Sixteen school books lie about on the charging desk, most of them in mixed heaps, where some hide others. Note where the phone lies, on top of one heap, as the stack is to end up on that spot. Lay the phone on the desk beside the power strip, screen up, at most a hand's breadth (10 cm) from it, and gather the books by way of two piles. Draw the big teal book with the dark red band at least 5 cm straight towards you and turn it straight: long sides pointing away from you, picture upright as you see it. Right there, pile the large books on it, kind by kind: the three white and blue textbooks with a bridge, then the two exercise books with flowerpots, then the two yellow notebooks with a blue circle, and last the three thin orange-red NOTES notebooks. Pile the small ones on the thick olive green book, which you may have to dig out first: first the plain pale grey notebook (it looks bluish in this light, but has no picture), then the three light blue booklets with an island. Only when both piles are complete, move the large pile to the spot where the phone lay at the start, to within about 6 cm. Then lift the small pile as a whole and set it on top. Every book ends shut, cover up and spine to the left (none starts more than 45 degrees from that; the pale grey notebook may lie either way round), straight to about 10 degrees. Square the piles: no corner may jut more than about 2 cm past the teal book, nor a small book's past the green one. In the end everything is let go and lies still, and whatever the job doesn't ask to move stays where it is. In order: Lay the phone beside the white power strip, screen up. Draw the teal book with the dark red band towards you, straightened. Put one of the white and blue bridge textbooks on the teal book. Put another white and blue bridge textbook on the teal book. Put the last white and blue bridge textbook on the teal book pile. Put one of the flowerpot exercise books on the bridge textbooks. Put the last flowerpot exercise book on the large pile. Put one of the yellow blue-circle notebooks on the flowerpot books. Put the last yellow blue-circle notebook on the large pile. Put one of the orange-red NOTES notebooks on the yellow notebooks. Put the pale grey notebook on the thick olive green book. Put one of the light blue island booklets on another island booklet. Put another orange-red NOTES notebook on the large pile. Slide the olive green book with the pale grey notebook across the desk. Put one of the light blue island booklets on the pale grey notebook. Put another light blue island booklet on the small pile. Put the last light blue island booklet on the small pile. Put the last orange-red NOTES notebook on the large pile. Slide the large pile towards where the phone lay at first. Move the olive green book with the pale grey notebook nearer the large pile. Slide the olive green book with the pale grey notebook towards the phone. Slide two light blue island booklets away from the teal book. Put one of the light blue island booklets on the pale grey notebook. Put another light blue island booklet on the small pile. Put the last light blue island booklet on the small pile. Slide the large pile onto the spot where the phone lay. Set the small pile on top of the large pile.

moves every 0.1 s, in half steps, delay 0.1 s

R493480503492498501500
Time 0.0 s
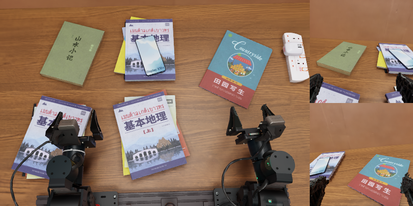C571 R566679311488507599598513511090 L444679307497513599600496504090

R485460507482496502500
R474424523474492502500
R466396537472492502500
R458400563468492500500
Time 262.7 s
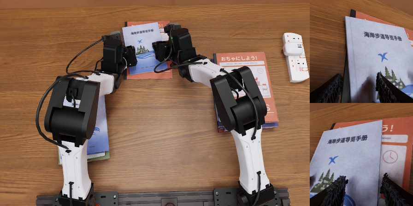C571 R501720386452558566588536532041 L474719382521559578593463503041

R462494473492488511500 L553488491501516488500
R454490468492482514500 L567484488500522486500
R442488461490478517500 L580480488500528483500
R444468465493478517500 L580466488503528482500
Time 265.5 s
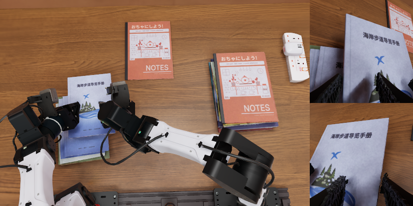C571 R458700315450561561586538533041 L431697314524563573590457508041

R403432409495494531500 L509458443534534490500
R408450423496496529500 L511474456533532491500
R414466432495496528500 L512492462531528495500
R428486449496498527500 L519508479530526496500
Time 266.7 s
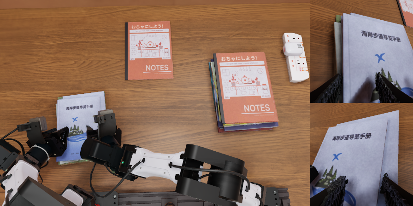C571 R449710303450558565586540530041 L423709301526561575592462499041

R509498509502506501500 L497488500508504503500
R517494507 L479482505510504507500
R524492507 L463474511514504512500
R525474510500504503500 L445454520519504521500
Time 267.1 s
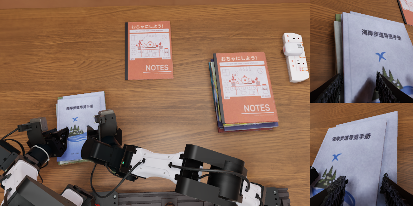C571 R450710303450557565586541530041 L421710301525561575593464498041

R525456510502504504500 L432430530525504530500
R511424512503502510500 L437406534527506534500
R497392515505502518500 L444390531529506535500
R501384513503502510500 L499400502510504503500
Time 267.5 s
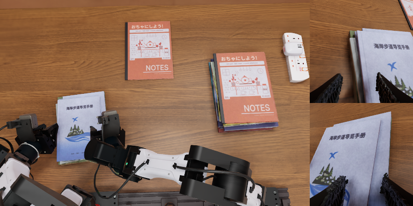C571 R452707302450557565586541530041 L413702304519558579597476495041

R513394509500502500500 L551422470489502468500
R505410511 L543446477492502473500
R492420514504502512500 L503454500507502497500
R488434516502502514500 L486462510513502506500
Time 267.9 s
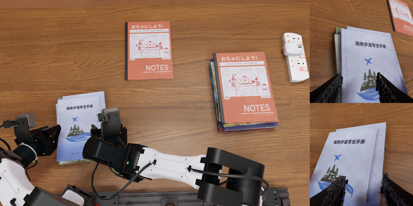C571 R455701302453561564588537530041 L420696300529562573591459498041

R490442515502502511500 L489466509513502506500
R490442515504502512500 L489466509513502506500
R490440515504504512500 L489468509513502506500
R494448513504502512500 L493472507511502505500
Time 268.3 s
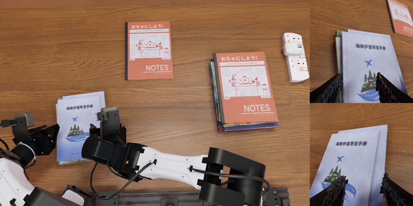C571 R454697303452559565587538530041 L419694301528560575592461496041

R496464509501502508500 L498482503507500505500
R498486506 L499490502
hold
R501504498
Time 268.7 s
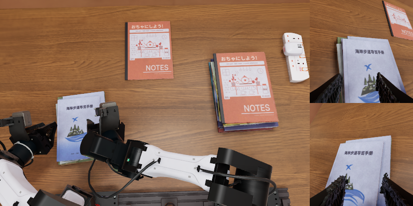C571 R453693304451557566586541529041 L419692301528558576593463495041

R501506498
R501506498
R501506498
R501504498
R501504498
R500504500
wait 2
R510504514500500500521 L510502514500500500521
R521504529500500500521 L519502528500500500521
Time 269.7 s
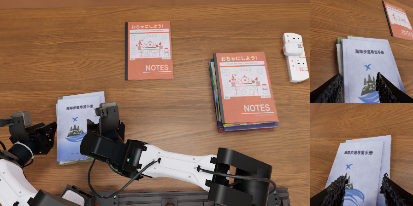C571 R453694304451558565586541529052 L418691301526558577593464495051

R541506553501500498510 L542506552498500496510
R558510568501500496500 L564518562494500491500
R568508580503500492500 L579530573488496486500
R571506587504500491500 L582536578485492487500
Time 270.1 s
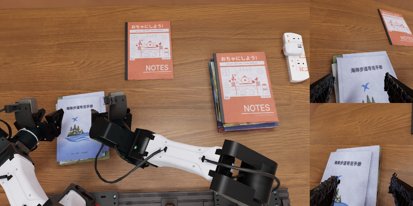C571 R463694318454558568588541525062 L427688317528553580595471485061

R574506589505498489500 L579538583483488490500
R575508587505498486500 L573548581480484491500
R574508586505498486500 L564550582479484495500
R571506587505496486500 L559540590484484501500
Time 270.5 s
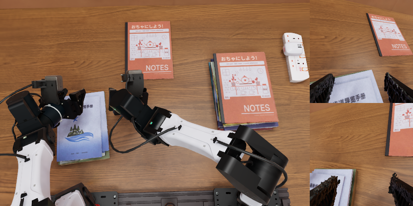C571 R474695334460559570591536522062 L441691330532555577594468484061

R570506588505496489500 L554524600491484506500
R567506592505496489500 L554516604496486509500
R564508594505496489500 L555516602495486511500
R560512596506496487500 L557516604496488512500
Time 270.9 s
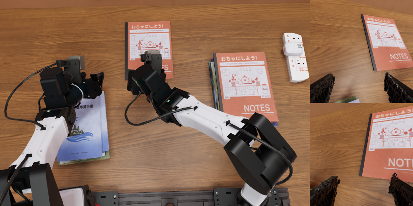C571 R489694350465558573593531520062 L452693347529558576595471486061

R558520598505496486500 L557512606499490512500
R558524598503496485500 L557512606501492513500
R558526598502496487500 L561516604501492513500
R560530596502496487500 L564522604501494513500
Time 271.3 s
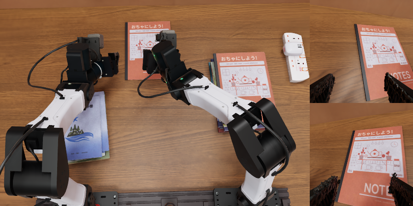C571 R502694370471557577595525517062 L465693368527558577596476485061

R554546582499496487500 L557538589499494512500
R545560571497494490500 L547552575497494510500
R523570541496492492500 L528564544496492509500
R503572520498492496500 L515566520495494507500
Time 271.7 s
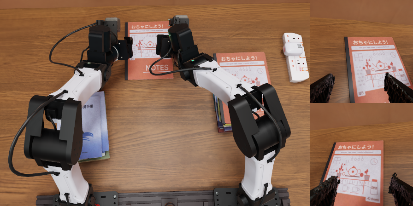C571 R511699381474558577596521516062 L472698380525558577596478485061

R492552504500492497500 L505548506497494505500
R491540496497494498500 L503530502499496504500
R493534493495496497500 L506520499
R495534494495496497500 L505522496
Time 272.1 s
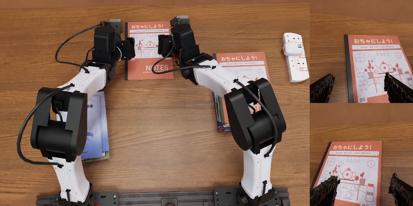C571 R511701382473557578596521518062 L472701381524558578597478486061

R495534494495496497500 L506524495497498505500
R495534494495496497500 L506526495495498504500
R495530494496496499500 L505524493495498504500
R496520495 L502518494
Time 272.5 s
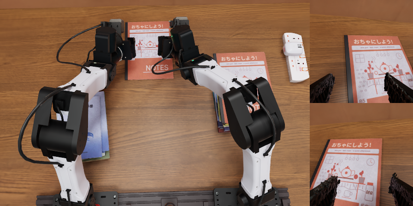C571 R510704382473558576596521519062 L473703381523559578597479487061

R499510494 L500510497
R502508494 L500508497
R502508494 L501508496
R502504497 L501504496
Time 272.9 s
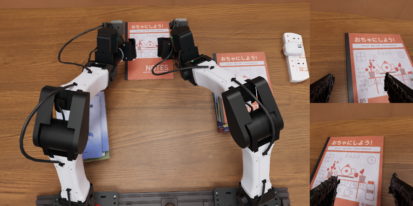C571 R510706382472559576596521519062 L473703381522559578597480488061

L501504496
L500504497
L500504497
hold
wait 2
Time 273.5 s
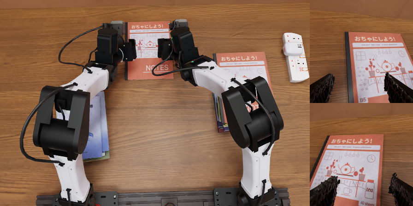C571 R510706381472559576596521519062 L473704380522560577597480488061

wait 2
R500520500 L504522501
R502544501500502500500 L509544501
R503568500 L510566500
R506584495493504495500 L510574497497502500500
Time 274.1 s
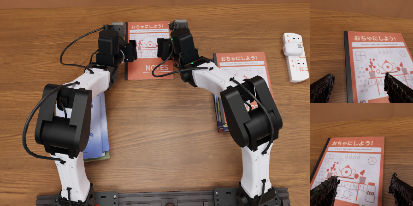C571 R510711382471558577596522520062 L474711381522559577597480487061

R506572495495504497500 L504560498
R504552498 L503544500
R504534501 L502526501
R506528502 L502518501
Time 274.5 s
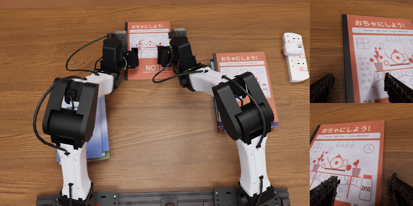C571 R510719382471558576596521520062 L474718380522560577597480487061

R506524502 L502514501
R507526500 L502514501
R507526500 L502516501
R506526499 L502516501
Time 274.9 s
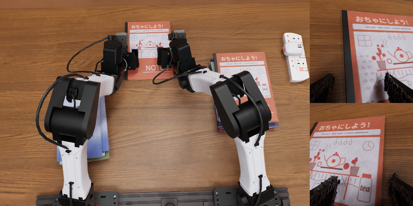C571 R510721382471558576596522520062 L474720381523559578597480487061

R506522499 L501516498
R507516500 L502516497
R508516499 L501516496
R507516497 L501516496
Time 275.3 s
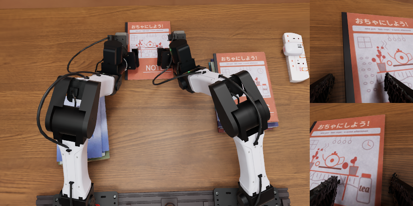C571 R510722382471558576596522520062 L475720381523558578597480487061

R507516497 L501516496
R508516499 L501516496
R507516497 L501516496
R507514497 L501514496
R505514496 L501514496
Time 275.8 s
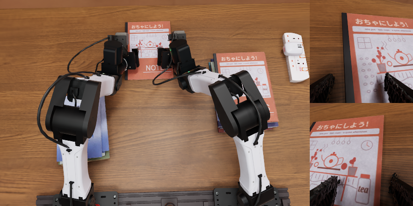C571 R510722382472557577596521519062 L475720381522558579597480487061

R503514495 L499514494
R502514497 L499514494
R502514497 L499512494
R502512497 L501512496
R502512497 L501512496
R502512497 L501512496
R502512497 L501512496
R501512496 L501512496
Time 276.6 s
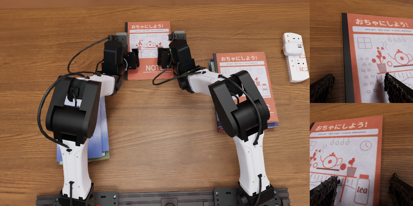C571 R510722382473557577596521518062 L475720381522558579597480487061

R501512496 L501512496
R501512496 L500512497
R501510496 L499512494
R499510494 L501512496
R499510494 L501512496
R486510495 L512510496
R473508493496496502500 L524508497
R463502491497492505500 L535504495495506497500
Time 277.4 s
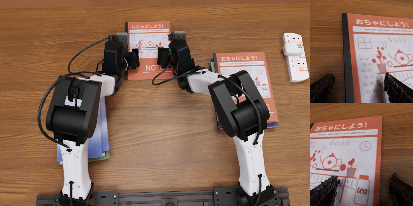C571 R510722383475557578597520516062 L475720382521558579598481488061

R453498484494486508500 L546502491496512492500
R440496477495480511500 L552498488496518488500
R431492473495474514500 L561494487496522485500
R425490471494472515500 L565494485495524482500
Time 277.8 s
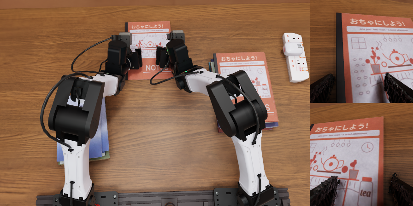C571 R508722383474557578596521517062 L478720382523558578597481486061

R421490469493470517500 L569492482495526482500
R423486470495470518500 L568490484495524482500
R423484470495470518500 L568488484495524482500
R423468470495470518500 L566472486498524482500
R422452472496470519500 L568456487498524482500
R421432476499470519500 L569438490501524481500
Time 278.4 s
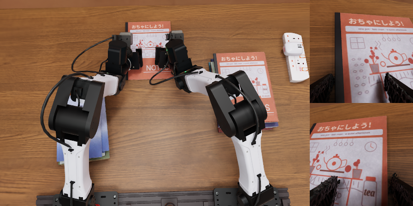C571 R508722383474558577596521517062 L478720381523559578597481486061

R421412476502470521500 L569420490504524481500
R420396478504470522500 L569404492507524480500
R419382482508472523500 L568392497511524481500
R423364485511472522500 L569374502515524479500
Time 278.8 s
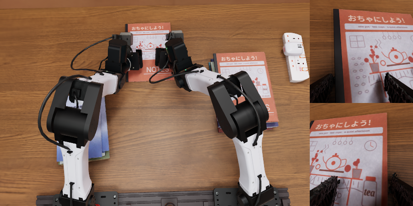C571 R509722380474563573596521517062 L478720379523563574597480486062

R425346489515472523500 L571356506519522479500
R432332489517474524500 L579336507522520479500
R441318490522474525500 L585318508527520480500
R455310488525474527500 L597306505529520479500
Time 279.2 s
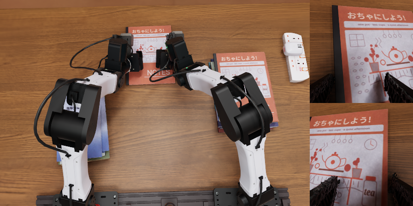C571 R510718377474567570596521516062 L480716375524568569597479487062

R468312480525474527500 L608304503532520479500
R476326471523472523500 L617314497532518479500
R480338466523470523500 L620322489529516479500
R480346462524468522500 L621328485528516478500
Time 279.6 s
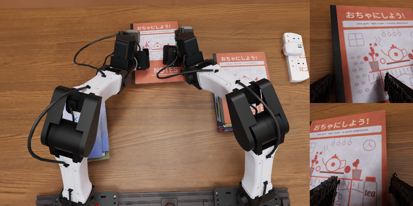C571 R519708374474566570596522514062 L489708371524568569597479486062

R483350458524466522500 L620326482529514476500
R483350458522466521500 L620324482530514475500
R483350458522464521500 L619324481530514475500
R483354458524464522500 L620324479528514474500
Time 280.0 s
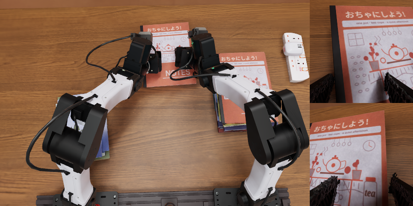C571 R528703369474567570596522514062 L497703366524568570597480486062

R484358457524464522500 L619326477528512474500
R487364456524464522500 L621328475527512472500
R488370455525464520500 L622332473527512472500
R491378454525464520500 L623344472525512471500
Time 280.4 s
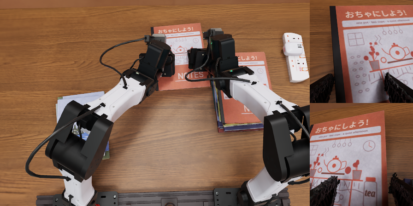C571 R539697363473566570596524514062 L509697360523568570597482486062

R490386451525462520500 L625354468524510470500
R492394453525462520500 L624368467521510471500
R492402453525462517500 L624378467520510472500
R493408451525462517500 L625384466518510471500
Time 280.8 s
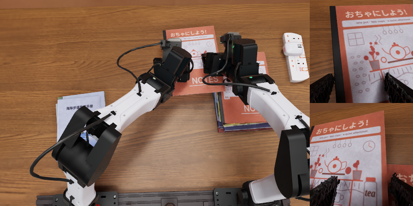C571 R549694358472566570596525514062 L519695354522568570598482487062

R493412451525460517500 L625392466518508471500
R493414451526460516500 L623400464516508470500
R491414454527460517500 L621402463514506470500
R488414458528460515500 L617402465514506470500
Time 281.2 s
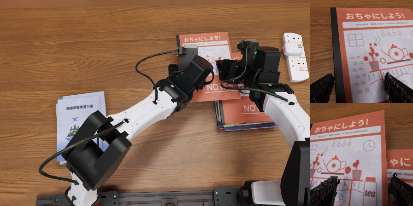C571 R562695351471566569595526514062 L532694348521567572598483487062

R487412459528460515500 L616400467514506470500
R486412461528460515500 L613402465514506470500
R486414461531462515500 L610402465512506469500
R484414464531462515500 L610404465512506469500
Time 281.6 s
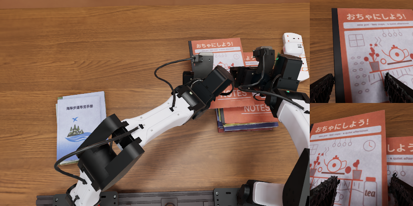C571 R572694345470566569595528515062 L542693342520566572598484488062

R485416465531462515500 L607404466510506468500
R486416468532462513500 L606406465510506468500
R485416470534464511500 L606404465510506468500
R486422471534464511500 L604408463510504468500
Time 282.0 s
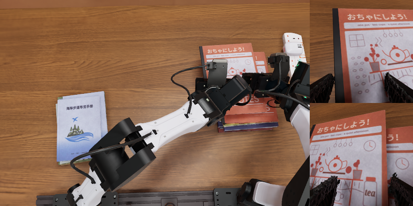C571 R580694340469566569594529515062 L550694338519566573598484489062

R488430472534466511500 L604410463510504468500
R487444476534466511500 L600424466509504467500
R486462478532468510500 L597436466509504467500
R476480485530468509500 L583454473509504470500
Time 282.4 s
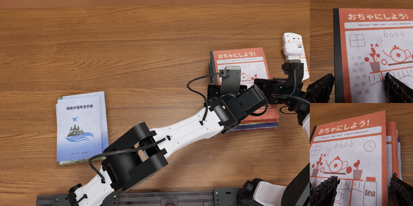C571 R588695336469564570594529516062 L558696333518565574598484490062

R470492491529470508500 L571464479508504471500
R461488500527470507500 L560460488508504471500
R454482502526472508500 L552456493507506473500
R453478504526474508500 L549462490504508473500
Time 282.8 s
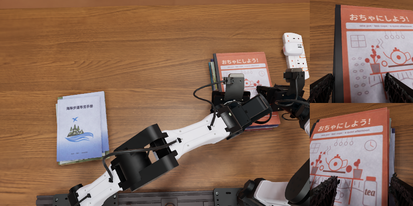C571 R591702334468562571594527519062 L561700333517563576598483492062

R451484500520476509500 L548472485502510477500
R451484497516478512500 L547478482499510477500
R449482496516478512500 L545484481498512479500
R464478499514482505500 L532488486499508484500
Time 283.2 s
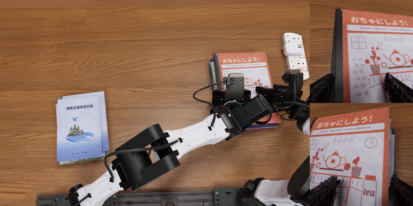C571 R591704335467561572594526520062 L561700333517560578598482493062

R476476503513486499500 L519492491499506492500
R493470507515490493500 L505494496499502494500
R504472508512494489500 L493494503501500498500
R517464514516494487500 L484492501
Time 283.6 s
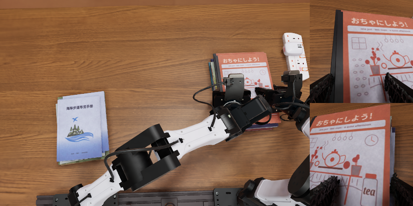C571 R591705335467561572594527520062 L561700333517559579598481493062

R531454522522494483500 L476488500
R540432533528492478500 L471476499
R549410542534494473500 L472462498498502496500
R548378546539496469500 L490430503501502491500
